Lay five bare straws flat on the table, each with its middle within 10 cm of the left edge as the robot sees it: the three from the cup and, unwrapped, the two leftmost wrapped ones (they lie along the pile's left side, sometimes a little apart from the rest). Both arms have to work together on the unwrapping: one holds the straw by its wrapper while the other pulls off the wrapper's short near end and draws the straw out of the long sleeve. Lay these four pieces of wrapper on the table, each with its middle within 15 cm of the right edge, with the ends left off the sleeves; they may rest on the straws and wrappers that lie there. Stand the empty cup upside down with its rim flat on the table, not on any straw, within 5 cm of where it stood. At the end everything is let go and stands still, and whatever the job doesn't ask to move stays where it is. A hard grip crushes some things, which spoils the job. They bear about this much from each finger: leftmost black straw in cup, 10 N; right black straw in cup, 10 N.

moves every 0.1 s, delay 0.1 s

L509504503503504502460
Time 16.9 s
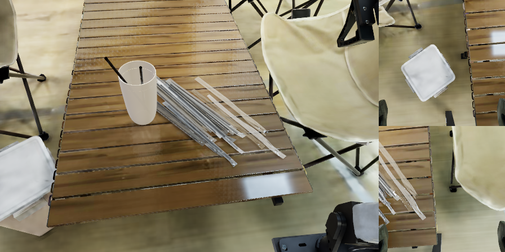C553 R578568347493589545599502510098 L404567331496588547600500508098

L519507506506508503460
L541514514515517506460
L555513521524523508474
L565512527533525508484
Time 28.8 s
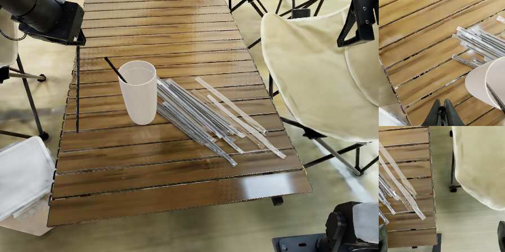C553 R578568347493589545599502510098 L448590365523586545595490471005

L474585461442477506500
L473584457442479510500
L475575454448481512500
L476566452453483514500
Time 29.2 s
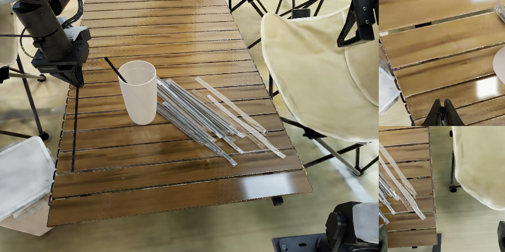C553 R578568347493589545599502510098 L442618361514599500599486499005

L481548458466488512500
L485534467477492509500
L489520474485496506500
L491515477489498505500
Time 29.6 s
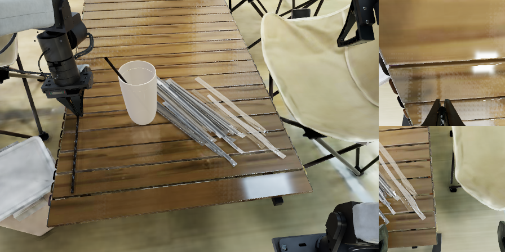C553 R578568347493589545599502510098 L438634355509596474599495514005

L492513479490499504500
L493511479490499504500
L493509481490499504500
L493508481490499504500
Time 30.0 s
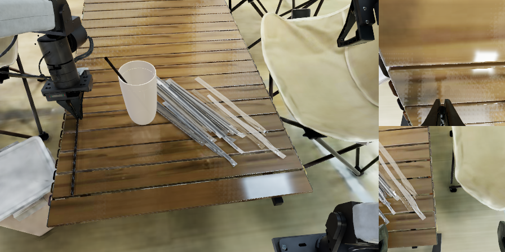C553 R578568347493589545599502510098 L438636355508596473599496515005

L493508480490500504500
L493507481491500504500
L493506481491500504500
L493506481491500504500
L493506481491500504500
L493506481491500504500
L493506481491500503500
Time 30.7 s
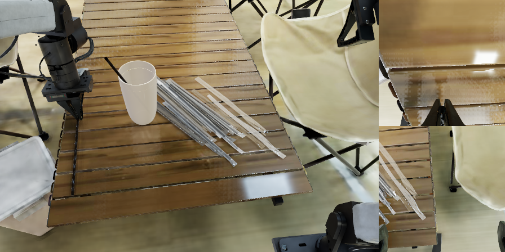C553 R578568347493589545599502510098 L437636354508596473599496515005

L494505482491500503500
L496503485493500502500
L497501487494500502500
L497500488494500501500
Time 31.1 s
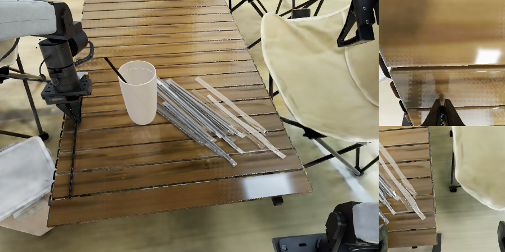C553 R578568347493589545599502510098 L437638353506595470599498515005

L497500489494500501500
L498500489494500501500
L498500489495500501500
L498499489495500501500
L498499489495500501500
L498499489495500501500
L498499489495500501500
L498499489495500501500
L498499490495500501500
L498499493497500501500
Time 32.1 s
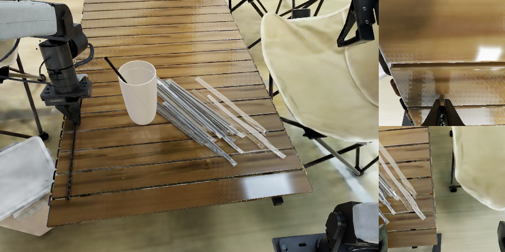C553 R578568347493589545599502510098 L436638351506594468599499515005

L499499496
L499500497
hold
hold
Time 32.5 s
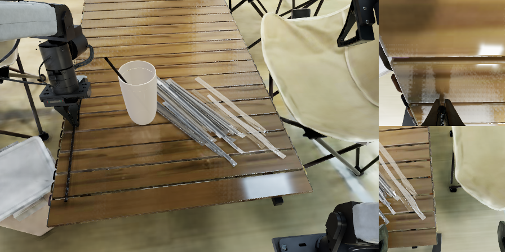C553 R578568347493589545599502510098 L436638350505594466599500515005

hold
hold
L500492501500500500520
L500485502500500500520
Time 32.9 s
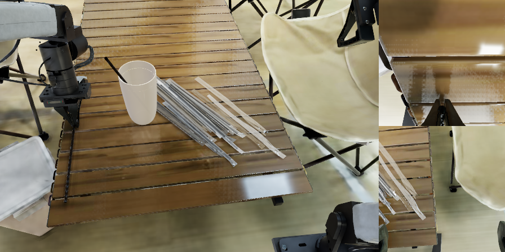C553 R578568347493589545599502510098 L436638350505594465599500515009

L500469504500502500511
L499455507502504500500
L497452498503515500500
L495454485503527501500
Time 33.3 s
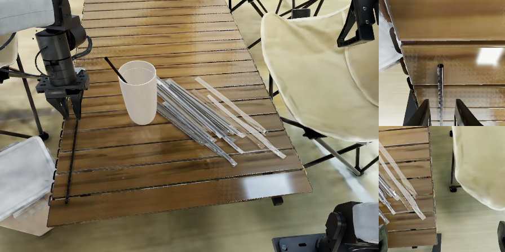C553 R578568347493589545599502510098 L436631351504594466599501514023

L491457472503542502500
L489458467505552503500
L489461467505559504500
L489466471505562505500
